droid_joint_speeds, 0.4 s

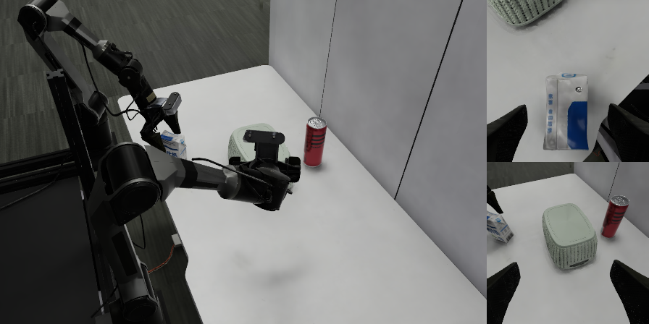R joints 1 90 -53 71 57 -110, 328 -130 230, 29 82 -49, 94 -35 -2, 99. L joints -27 66 -19 -12 23 26, 181 196 90, 29 -27 -92, -67 -75 1, 86. Camera 20 -824 912, 26 70 -67, 93 -36 0

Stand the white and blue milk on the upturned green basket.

[0.00, 0.00, 0.00, 0.00, 0.00, 0.00, 0.00, 0.02, 0.10, 0.01, -0.16, -0.07, 0.18, 0.56]
